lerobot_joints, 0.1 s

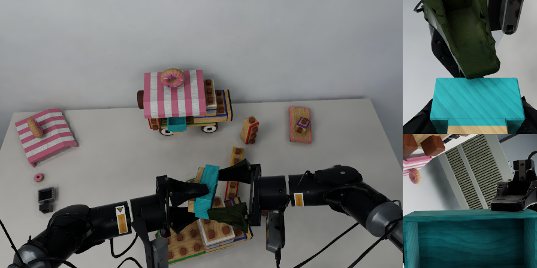R joints 15 80 -42 -92 -64 -97, 231 -30 241, 11 95 -28, -89 22 39, 98. L joints -24 75 -33 71 -55 20, 214 7 253, 23 -96 -16, -37 6 -93, 52. Camera 14 15 800, 54 -3 -84, -5 -100 0
{"right_j1.pos": 14.8, "right_j2.pos": 79.5, "right_j3.pos": -41.7, "right_j4.pos": -92.4, "right_j5.pos": -64.1, "right_j6.pos": -96.7, "right_grip.pos": 99, "left_j1.pos": -24.1, "left_j2.pos": 74.9, "left_j3.pos": -33.2, "left_j4.pos": 71.0, "left_j5.pos": -55.3, "left_j6.pos": 20.4, "left_grip.pos": 52}

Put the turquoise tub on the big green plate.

{"right_j1.pos": 16.9, "right_j2.pos": 80.3, "right_j3.pos": -42.1, "right_j4.pos": -90.5, "right_j5.pos": -61.7, "right_j6.pos": -97.6, "right_grip.pos": 100, "left_j1.pos": -24.1, "left_j2.pos": 74.9, "left_j3.pos": -33.2, "left_j4.pos": 71.0, "left_j5.pos": -55.3, "left_j6.pos": 20.4, "left_grip.pos": 11}
